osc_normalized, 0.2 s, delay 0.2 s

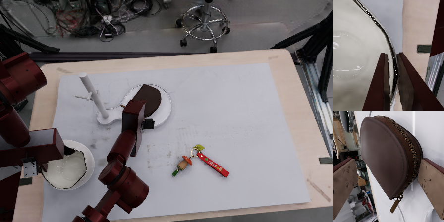R 483 85 55, 50 63 -59, -38 -46 -80, 56. L 174 37 110, -18 -14 -97, -94 30 13, 6. Camera 398 -234 736, 21 37 -90, 88 -48 1

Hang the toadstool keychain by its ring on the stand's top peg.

[0.003, -0.002, -0.002, 0.000, 0.000, 0.000, -0.52, 0.000, 0.000, 0.000, 0.000, 0.000, 0.000, 1.00]
